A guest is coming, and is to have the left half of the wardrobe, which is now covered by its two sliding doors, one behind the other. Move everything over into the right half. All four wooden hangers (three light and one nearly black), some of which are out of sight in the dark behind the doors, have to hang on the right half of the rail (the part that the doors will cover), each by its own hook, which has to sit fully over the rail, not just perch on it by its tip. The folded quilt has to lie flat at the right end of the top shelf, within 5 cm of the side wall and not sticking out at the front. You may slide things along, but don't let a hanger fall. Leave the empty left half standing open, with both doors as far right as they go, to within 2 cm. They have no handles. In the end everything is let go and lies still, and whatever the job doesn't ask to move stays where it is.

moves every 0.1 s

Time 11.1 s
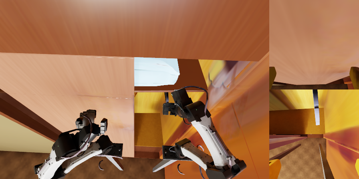C558 R559688340500589545600502497094 L447686324505555583600501494094

R498502499 L499500498499497501491
R496504499500498499500 L498500495498494502491
R493511498500496499500 L498498494498490503486
R490516497500494499500 L499496494497488505490
R488520494498491499500 L499497495496488507486
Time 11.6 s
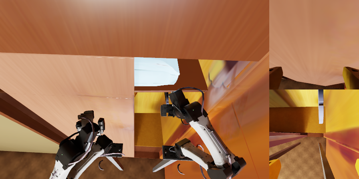C558 R556692340499590544600501501094 L445685322492555583599499510076

R486519492497489499500 L501498497495490508490
R485516490496488499500 L501499501494493508486
R484513489494487499500 L501500503493494508490
R485511488493487499500 L498500506494494507486
R485511487491486498500 L496499508495494507491
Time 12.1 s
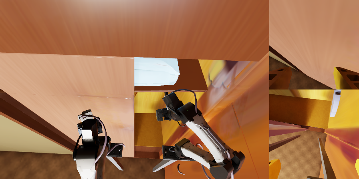C558 R550699337493593536599501515094 L440683320462555574591508541051

R486510485491486498500 L493498510495495506487
R486509483490485497500 L490498511495496506490
R486508482491485498500 L485497512495497505486
R485507482491485498500 L478496510496495505490
R486505483492486498500 L471497508497493503486
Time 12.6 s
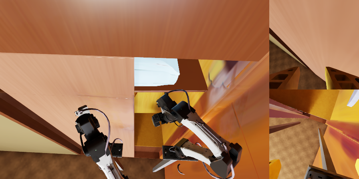C558 R544703331491597524595501530094 L433681323447555565583515554031

R491502488494490499500 L477499504498496502490
R492501489495491500500 L476498508499502502495
R492499490496492500500 L484495517501511504500
R491501488495490499500 L476495515502510503491
R491501487495490499500 L469497510502507501491
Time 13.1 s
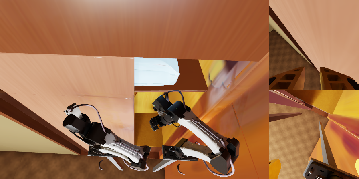C558 R541705327491599514592502540094 L420680322437555556574518565017

R490500486495490500500 L463497508503506501495
R490500486495490500500 L463498509504509501493
R490501485495489500500 L463498508505510501494
R491501484495489500500 L463498508506510501500
R494500488496492500500 L477497508505509502500
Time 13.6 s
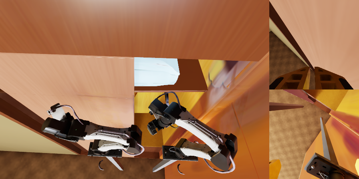C558 R537707321491599506586504550094 L401680324440554559576513564004

R495500488496492499500 L477495507506509503495
R494502486495491499500 L470493506507509504495
R492502483494490499500 L463493505508510504500
R495501487496492500500 L475494505507509502500
R495501487495492500500 L475489505507509505500
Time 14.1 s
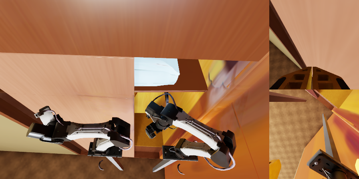C558 R534708317492600501582506557094 L388684324446552566579506560000

R496502485495491499500 L469482506508509508500
R495503481494490499500 L460485505509509507500
R496502486495492499500 L473489504507507504500
R497502485495492499500 L474488504507507505500
R497503484495491499500 L468485504508508507500
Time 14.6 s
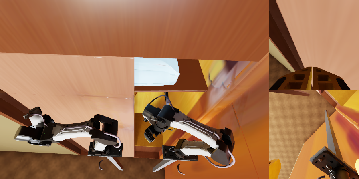C558 R531709312492600495576509564094 L374684326449544574583504555000

R497504481494490499500 L459488503509508506500
R499503485495492498500 L473491503508507504500
R500504486495493498500 L473490504508507504500
R500503487496493498500 L467488504509507505500
R499503486496493499500 L459491503510507505500
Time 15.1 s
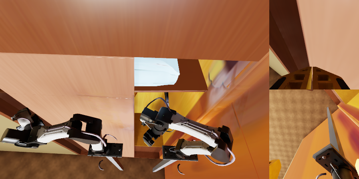C558 R529710308493599490571512569094 L359685328453535581587503549000

R501503489496494499500 L473494502508506502500
R502503491497495499500 L473493502508506502500
R502502492497496498500 L467490503509507504500
R501502492497496498500 L459493503510507504500
R501501493498496499500 L473496502508506501500
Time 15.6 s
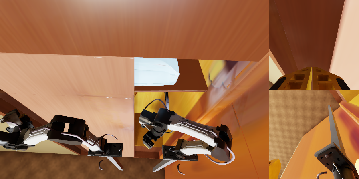C558 R529711306494599487569513572094 L345688329457527586589500545000

R502501495498497499500 L474497504508506501500
R502500496498498499500 L468493507509507504500
R502500496 L461497509510508503500
R502500497 L475500507508507499500
R502500497 L476501510507508499500
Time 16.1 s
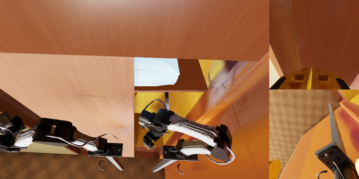C558 R529711305495599486568514572094 L332691330460519590591498541000

R501500498 L471497513507509502500
L463500516508510503500
L477503513507508500500
L479506513507508499500
L478502513506508501500
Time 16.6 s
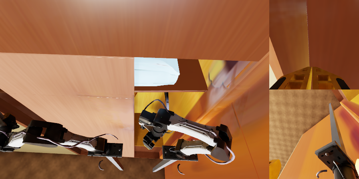C558 R529711304495599485567514573094 L321693333465511593594499535000

L476502514506508501500
L481506514505508499500
L485505512505507499500
L492501509503506500500
L494501508503505499500
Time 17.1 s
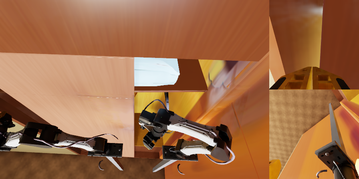C558 R529711304495599485567514573094 L312695337471505596596498529000

L494501507502505501500
L493503508502505501500
L494505508502505500500
L494504508502505501500
L494503508502505501500
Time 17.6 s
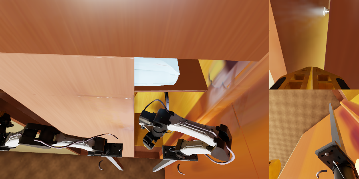C558 R529711304495599485567514573094 L309696338473502596596499527000

L495503508502504501500
L498503507501504500500
L500502506500503500500
L500500505
L500499504
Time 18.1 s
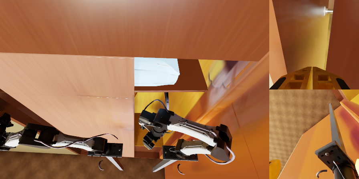C558 R529711304495599485567514573094 L308697339475502597597497525000

L500498504500503502500
L500499504500503502500
L501501504
L501503503
L500502501
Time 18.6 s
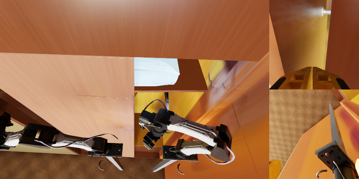C558 R529711304495599485567514573094 L308697340477501597597498523000

hold
hold
hold
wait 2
L499500506500503500500
L498500512500507500500
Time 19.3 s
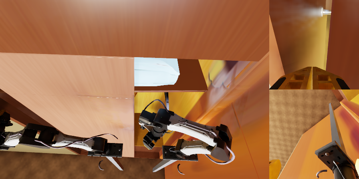C558 R529711304495599485567514573094 L307696341479501598598500521000

L498501523500511499500
L500503532500514499500
L503503534500513499500
L505503533500510498500
L512501530500509498500
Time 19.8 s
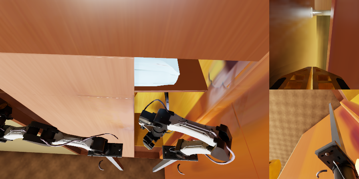C558 R529711304495599485567514573094 L307697353493501600600500507000

L516500528500510499500
L527501525500512498500
L539500529500515499500
L552501529499517496500
L562495531499519496500
